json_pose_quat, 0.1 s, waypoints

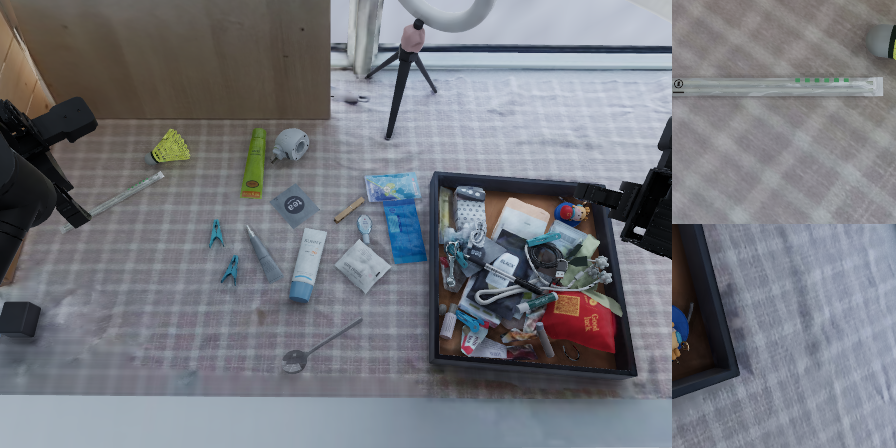R 530 -466 145, 52 -19 -83, -35 -94 0, 76. L 546 437 103, 10 9 -99, -80 -58 -13, 60. Camera 155 3 863, 42 -2 -91, -1 -100 2
{"right": {"position": [0.530, -0.466, 0.145], "rotation": [0.051, 0.941, -0.171, 0.286], "gripper": 0.076}, "left": {"position": [0.546, 0.437, 0.103], "rotation": [0.061, -0.889, 0.453, -0.025], "gripper": 0.060}}

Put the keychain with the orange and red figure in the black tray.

{"right": {"position": [0.525, -0.466, 0.153], "rotation": [0.053, 0.941, -0.168, 0.287]}, "left": {"position": [0.544, 0.434, 0.111], "rotation": [0.058, -0.888, 0.454, -0.029]}}
